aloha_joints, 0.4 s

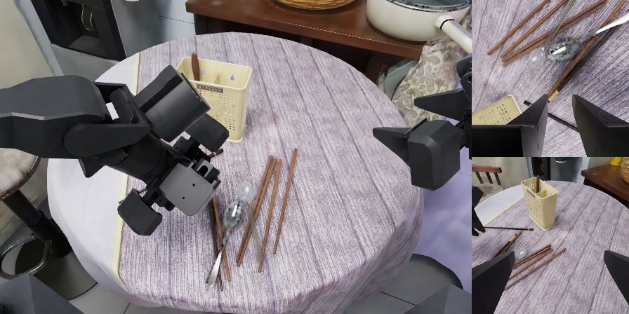R joints -19 45 53 -38 0 0, 209 -204 265, 66 56 -50, 64 -77 0, 86. L joints 0 87 64 -39 -6 75, 202 71 119, 32 -35 -88, -64 60 -47, 23. Camera -95 2 550, 63 1 -77, 2 -100 1
[-0.005, 1.522, 1.122, -0.683, -0.098, 1.315, 0.27, -0.335, 0.780, 0.917, -0.668, -0.004, 0.002, 1.00]

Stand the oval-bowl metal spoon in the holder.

[-0.137, 1.700, 1.311, -0.982, -0.051, 1.766, 0.26, -0.335, 0.780, 0.917, -0.668, -0.004, 0.002, 1.00]
